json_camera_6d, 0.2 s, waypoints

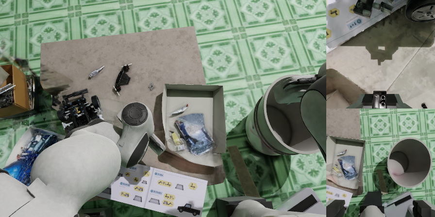R 342 -24 582, 2 28 96, 100 -9 1, 78. L -72 99 925, 1 30 95, -70 -68 22, 13. Camera 989, 0 -29 -96
{"right": {"position": [0.342, -0.024, 0.582], "rotation": [-0.087, -0.955, 0.283, 0.996, -0.088, 0.010], "gripper": 0.078}, "left": {"position": [-0.072, 0.099, 0.925], "rotation": [-0.714, 0.669, -0.205, -0.700, -0.680, 0.219], "gripper": 0.013}}

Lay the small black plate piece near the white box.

{"right": {"position": [0.342, -0.024, 0.582], "rotation": [-0.087, -0.955, 0.283, 0.996, -0.088, 0.010], "gripper": 0.078}, "left": {"position": [-0.068, 0.118, 0.941], "rotation": [-0.715, 0.670, -0.203, -0.700, -0.682, 0.213], "gripper": 0.010}}
